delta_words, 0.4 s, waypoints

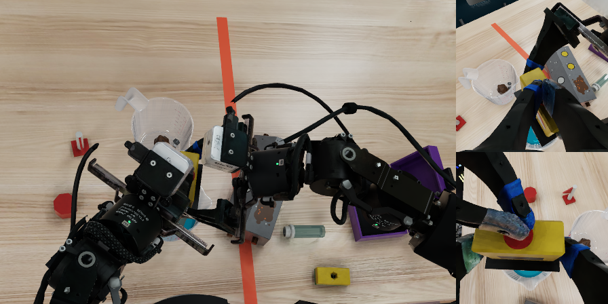R 70 685 248, -80 59 6, 9 1 100, 66. L 68 648 252, 53 42 74, 82 -2 -57, 0. Camera 865, 17 91 39, 98 -18 0

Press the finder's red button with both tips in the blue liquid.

R up 1 near 1 tipaway 1 tipleft 1 close 41 L up 5 near 2 tipnear 1
